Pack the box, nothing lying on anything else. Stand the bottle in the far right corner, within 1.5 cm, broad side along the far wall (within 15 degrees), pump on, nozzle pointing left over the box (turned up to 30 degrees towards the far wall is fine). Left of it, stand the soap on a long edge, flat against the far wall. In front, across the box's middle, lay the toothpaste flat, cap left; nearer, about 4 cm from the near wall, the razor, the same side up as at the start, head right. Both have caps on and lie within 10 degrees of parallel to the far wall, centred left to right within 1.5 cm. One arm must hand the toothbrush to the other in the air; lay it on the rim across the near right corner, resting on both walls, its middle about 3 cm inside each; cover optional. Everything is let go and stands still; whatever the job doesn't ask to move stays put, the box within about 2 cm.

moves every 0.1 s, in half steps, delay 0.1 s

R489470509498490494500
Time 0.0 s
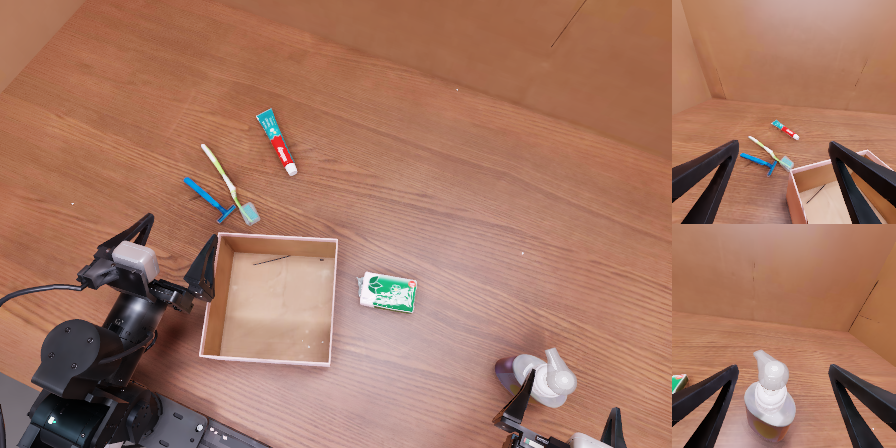C571 R571647247545511589589483458091 L448645296531507595595497470091

R475438517496480491500
R448414542484460483494
R428398559477442477494
R411436573463428475494
R406468575459422474500
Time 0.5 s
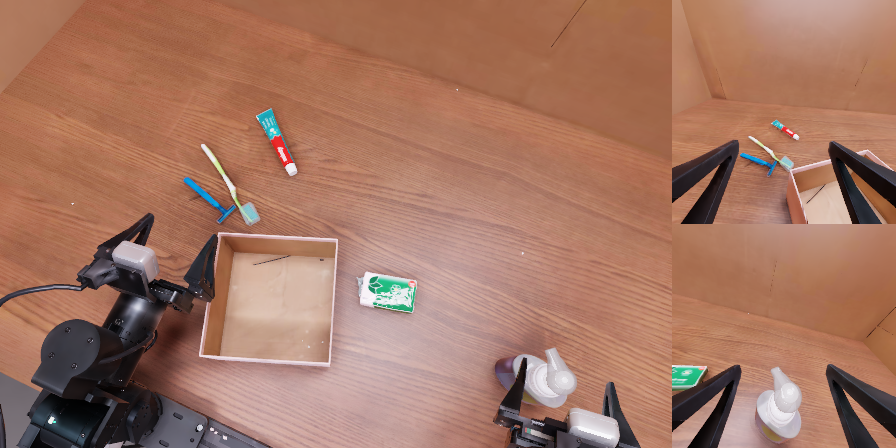C571 R565639253529523593594474478085 L448645296531507595595497470091

R402500575458418472500
R402514575460416473500
R404520576464416472494
R408516579467416473494
R409514582469416474494
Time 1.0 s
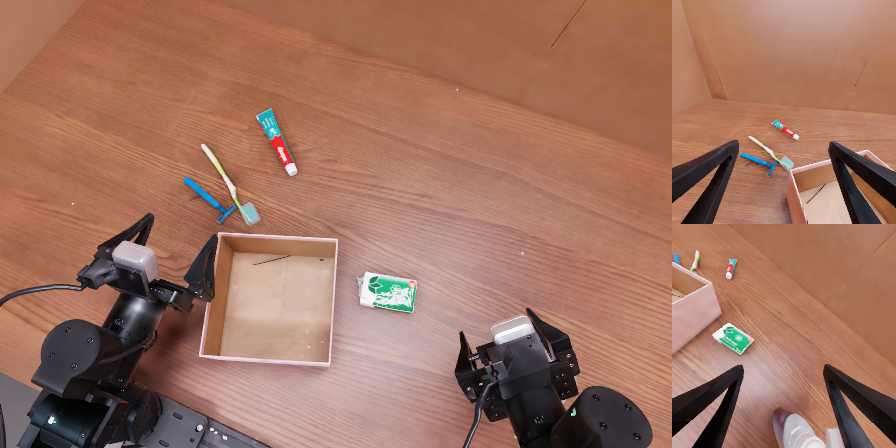C571 R548648268487559580587467538079 L448645296531507595595497470091

R411510586474416474500
R411516586475416476500
R410524584473418479500
R424540565470418480500
R435554547466420482500
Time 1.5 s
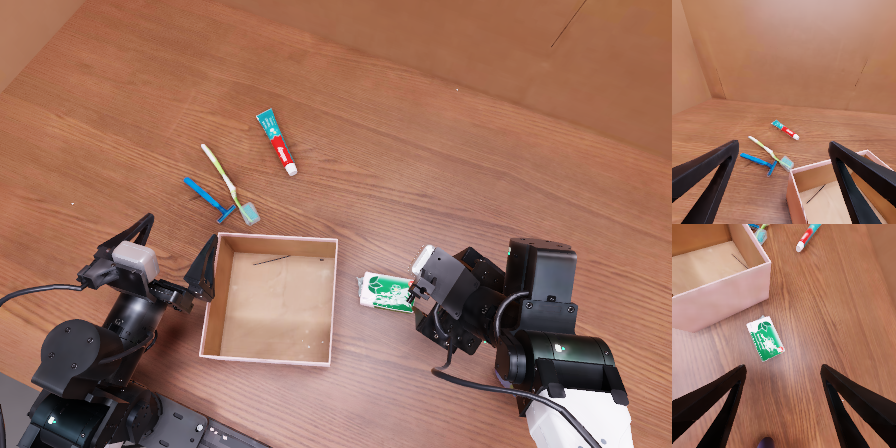C571 R531658282463584540550482585075 L448645296531507595595497470091

R460562513470432487500
R477564488475444491500
R490536487488464497500
R493510505501478497500
R494492516508488499500
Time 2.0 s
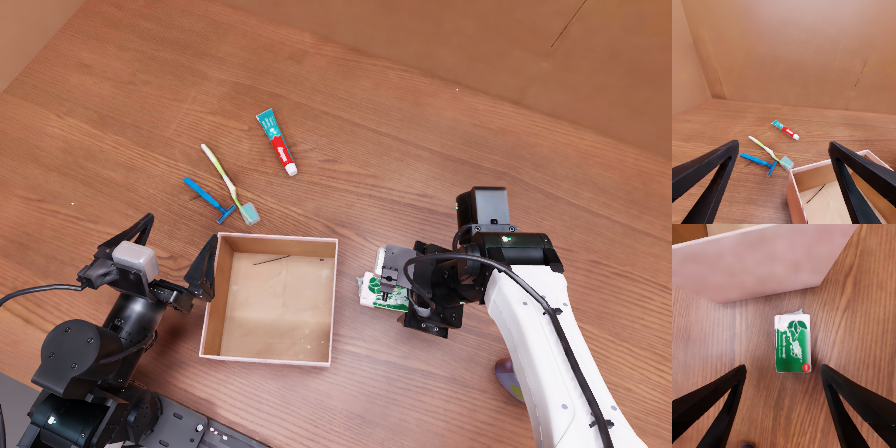C571 R526672281461592503516504599075 L448645296531507595595497470091

R494490516506494499500
R495490513504496500500
R493490514
R495494509
R495500504
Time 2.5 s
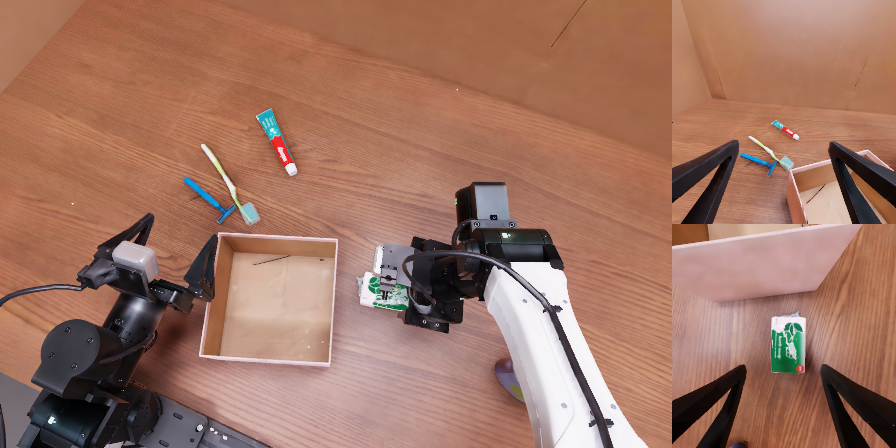C571 R525671282461592504513501599075 L448645296531507595595497470091

hold
hold
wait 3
R502516495
R503532492496502502500
R508558488494506501500
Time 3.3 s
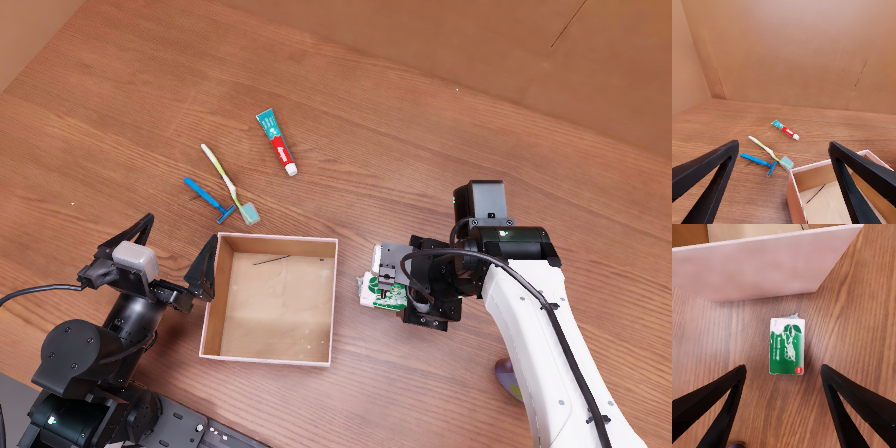C571 R525671283461592505512500599075 L448645296531507595595497470091

R509584481492508501500
R509586481492508501500
R507576482492506501500
R506556484494506501500
R506544484494506501500
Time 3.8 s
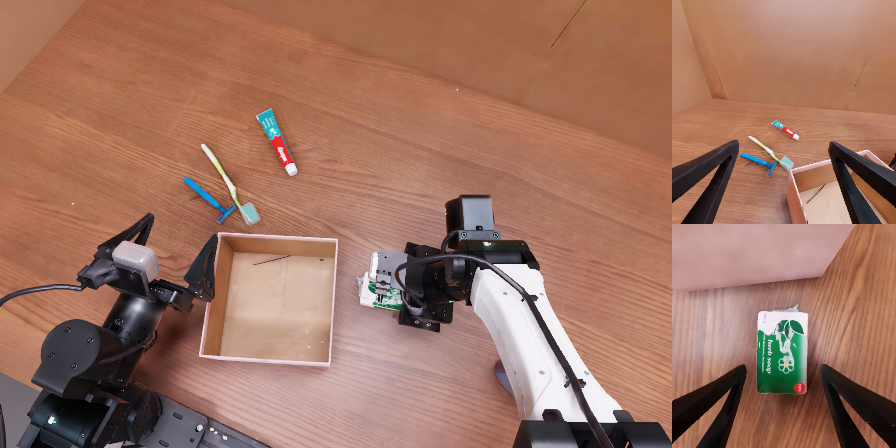C571 R525683284461592506513499599075 L448645296531507595595497470091

R506534484494506501500
R507528486494506501500
R506522484494506501500
R506518482494506501500
R506516482494506501500
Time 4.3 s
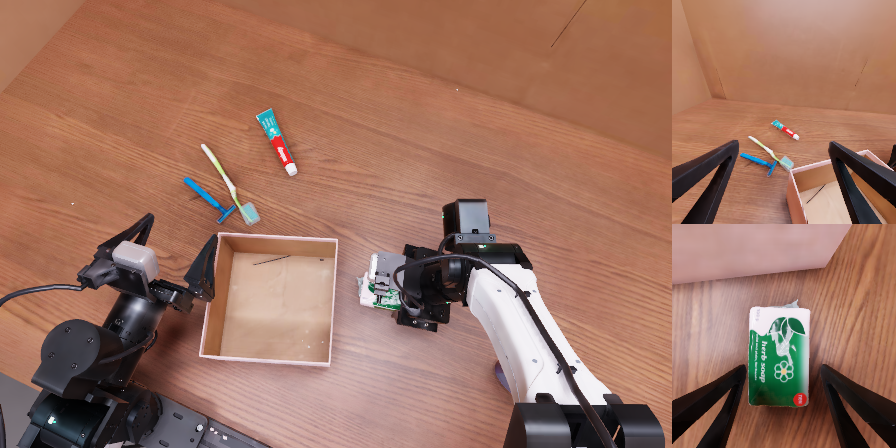C571 R525687284461592506513499599075 L448645296531507595595497470091

R506516482494506501500
R506516482494504501500
R507512486494504501500
R506506493
R506504498
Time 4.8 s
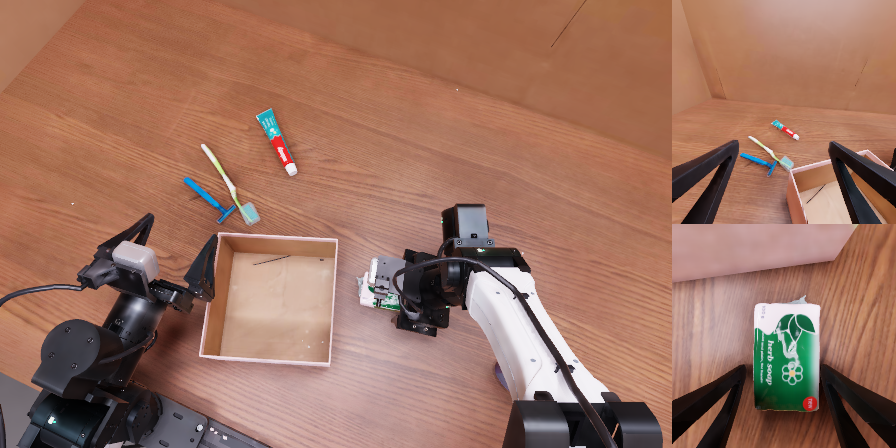C571 R525688283461592505514501599075 L448645296531507595595497470091

R503502497
hold
hold
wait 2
R500500500500500500494
R500500500500500500494
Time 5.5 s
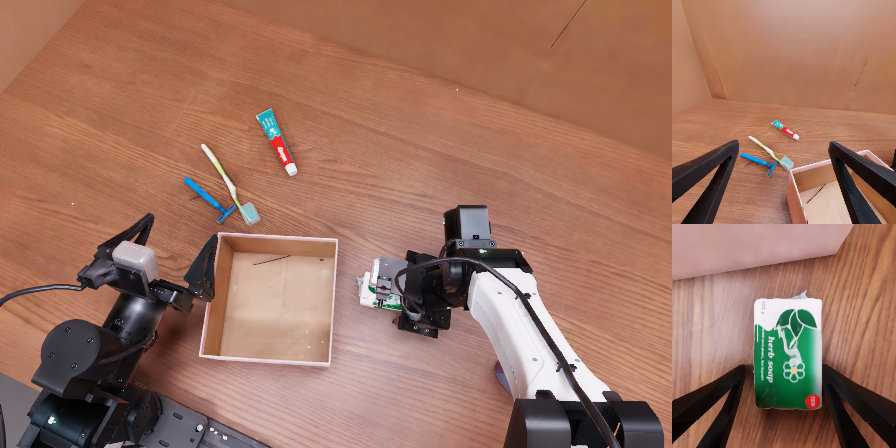C571 R526689282461592504515502599073 L448645296531507595595497470091

R500500500500500500488
R500500500500500500488
R500500500500500500488
R500500500500500500488
R498500501500500500488
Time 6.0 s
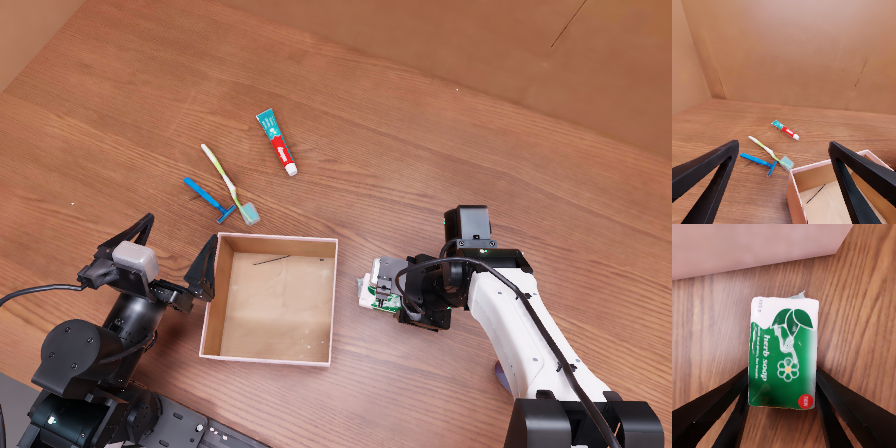C571 R526689282461592505515502599054 L448645296531507595595497470091

R498500501500500500488
R500500500500500500494
R500500500500500500494
R500478515504500500494 L519486490496502491494
R499456529511500500504 L540472481491504480494
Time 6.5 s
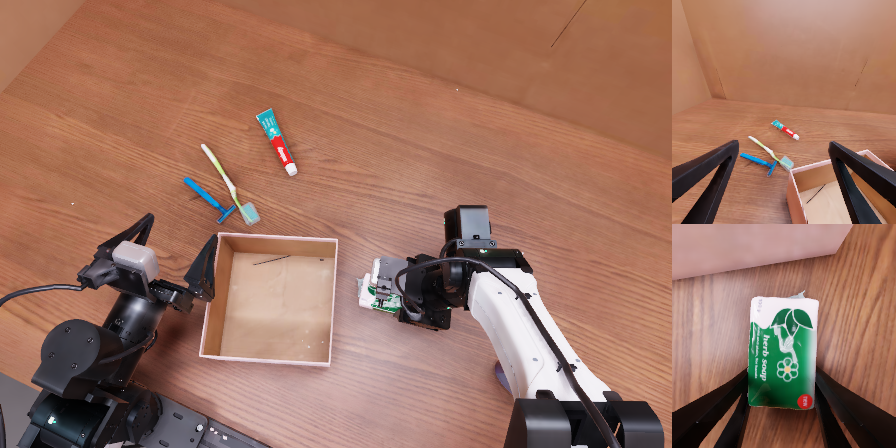C571 R526689282461592505515502599053 L449645296531507595595497469090

R498424531512500502500 L580466464476506458488
R498392531512502503500 L600454455463500440488
R490378517510512519500 L612456452454492428488
R483372505511524537500 L609460460447480423488
R469370498512540558500 L610468462442478420488
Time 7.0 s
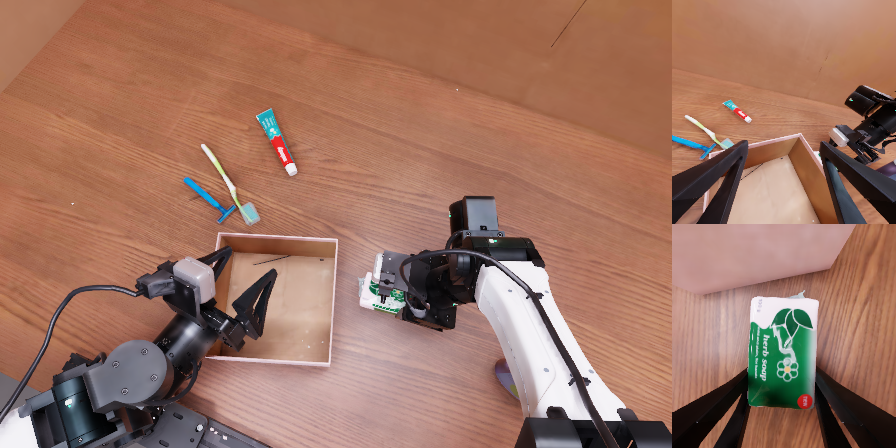C571 R526680281458591501519507598053 L475645284552521583584469456070

R455374491507548573500 L617470459440482417488
R428396485503552584500 L593482464450484428488
R408408489503554588500 L572496469458488442492
R410408497503542579500 L537492484473490462500
R419402504501532567500 L520476496486490471500
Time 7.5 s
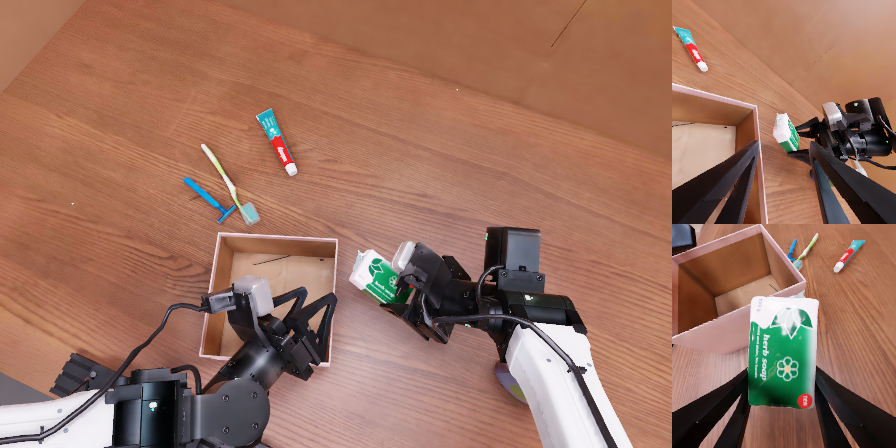C571 R519666282431567529546509588053 L495649275556532576570433476052

R441420504496516547500 L513464501495492478500
R461444491491506530500 L512466502497494484500
R477462488493500518500 L512466502501496487500
R482464493503498512500 L512466502502498488500
R482464494508496508500 L507474501501498491500
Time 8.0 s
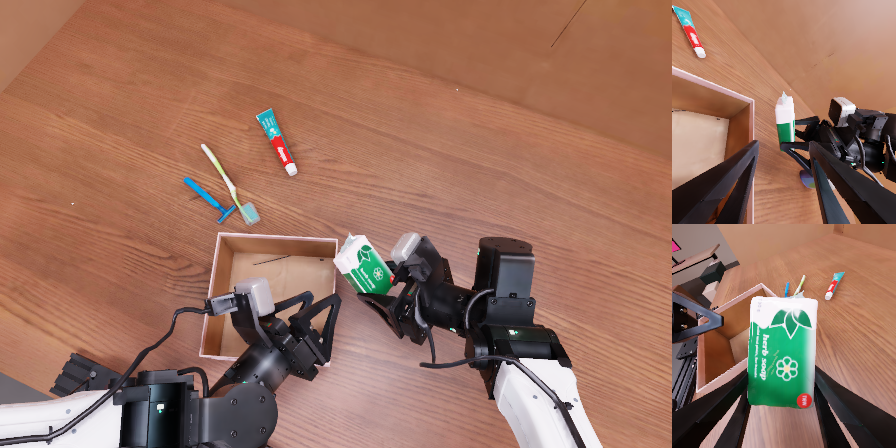C571 R512660283423552537554523581053 L496648274556531577565426482052

R485464496509494507500 L503486501
R488468497509494505504 L502492499
R493478499508496503500
R496488502
R499494503
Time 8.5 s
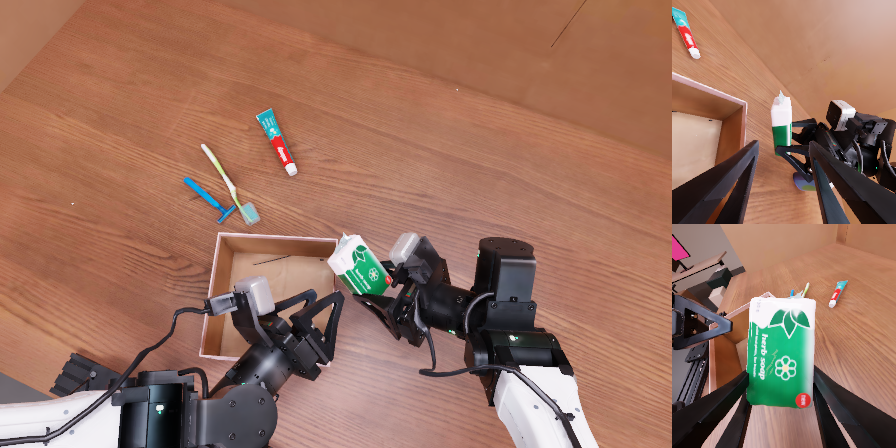C571 R510656282420548537552523582051 L497645274557529577563424482052

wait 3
L505504507
L513510514499500498500
L524518527498500496500
L531528537499500498500
L534526538
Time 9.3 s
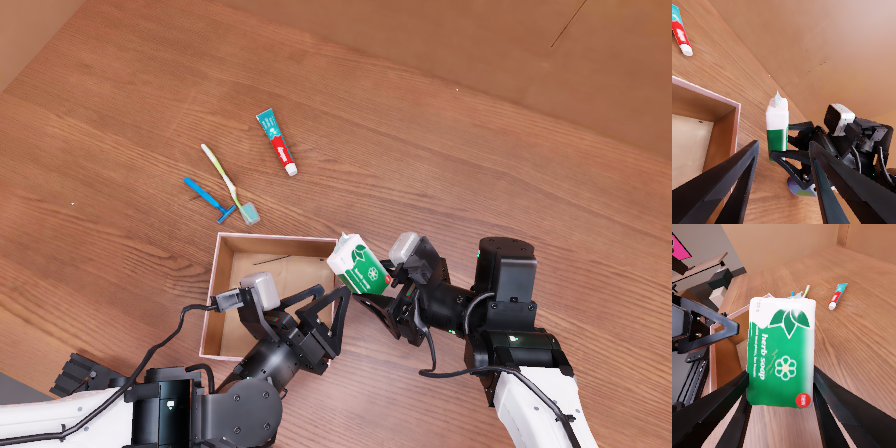C571 R510655282420548537552523583051 L500645277557525578559421483052

L531520532500504504500
L523516523500506504500
L513522516499506507500
L506524508499506509500
L502516506501506506500
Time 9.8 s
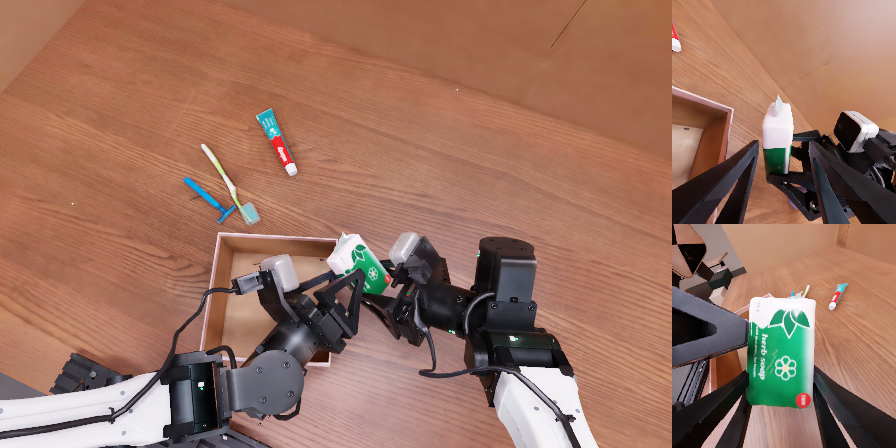C571 R510655282420548537552523583051 L504648282556526578559421484052

L502512504500504504500
L500512504
L500512504
L500512504
L499512503
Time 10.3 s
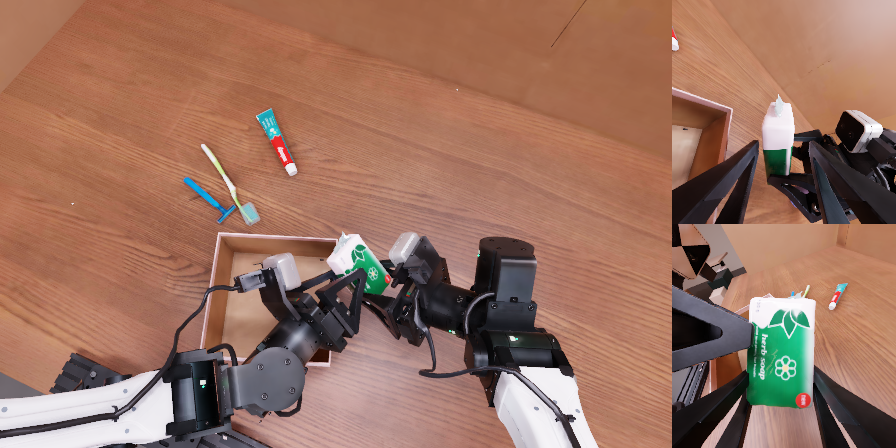C571 R510655282420548537552523583051 L504648282557526578559421484052

L498510501
L498506501
L498506501
L498506501
L497506499
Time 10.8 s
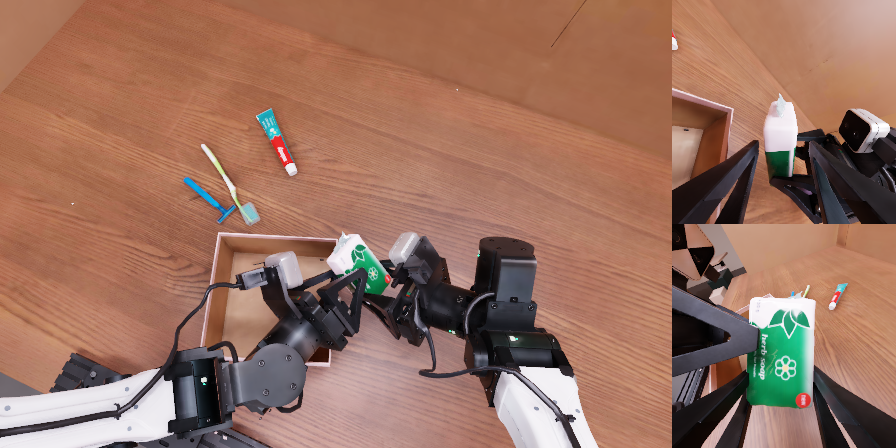C571 R510655282420548537552523583051 L505649283557527577560422483052

L497504499
L496504500
L496504500
L497504499
L497504499
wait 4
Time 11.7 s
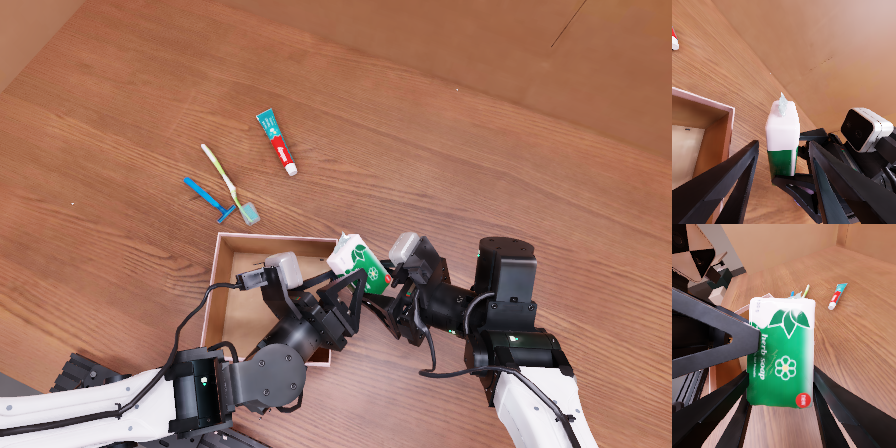C571 R510655282420548537552522583051 L504649283557528577560422483052

hold
L500500500500500500494
L500500500500500500494
L498500501500500500488
L500500500500500500488
L500498500500500500488
L500498500500500500488
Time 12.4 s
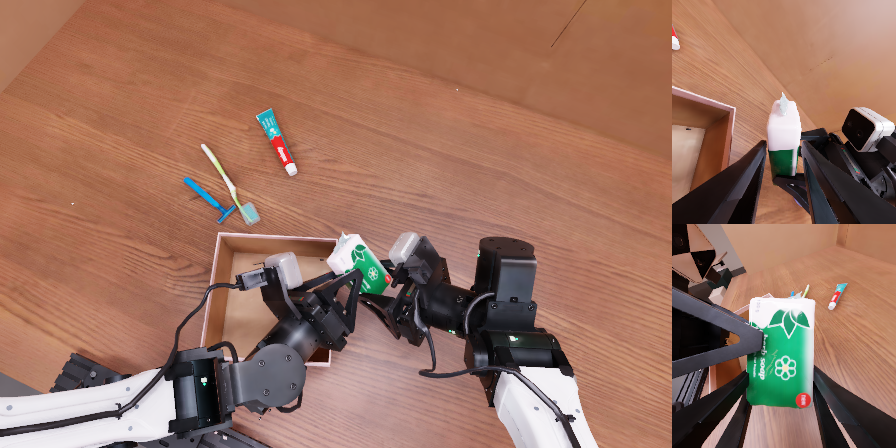C571 R510655282420548537552522583051 L504650283557528577561422483035

L500498500500500500488
L500498500500500500488
L503496501501500497488
L503494501501500497488
L502494499501500497494
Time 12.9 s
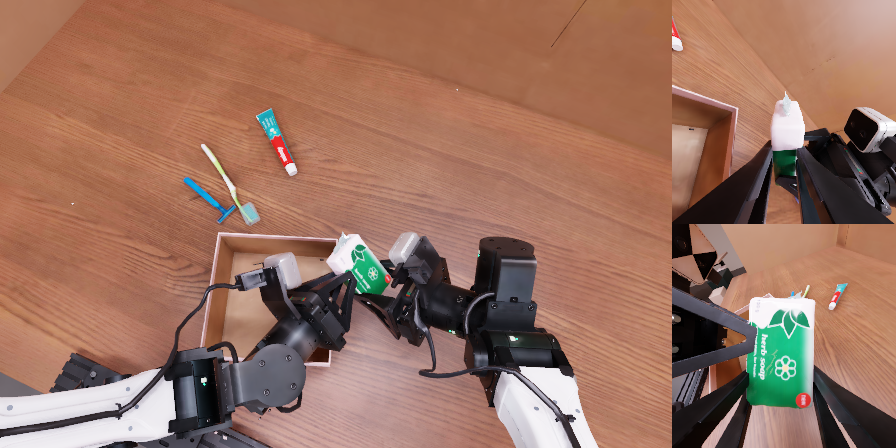C571 R510655282420548537552522583051 L504650283557528577561423483022

L504496498501500497494
R500500500500500500517 L503496501501500497494
R500500500499500498517 L503496501499500498504
R499502498497500499510
hold
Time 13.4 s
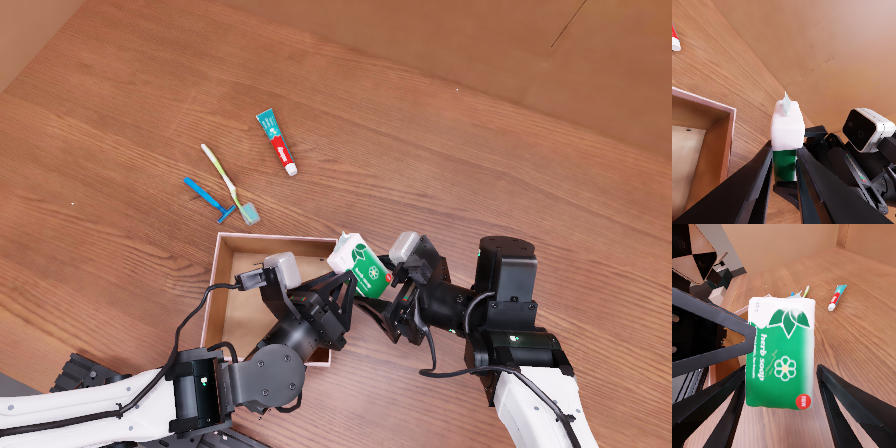C571 R510655283420547537552522583067 L504649283557527578560422483022

R499504498
R499504498
R508486503502500499500 L502496499
R517470508506500499500 L502496499
R548456495508504499500 L507484501501502497500
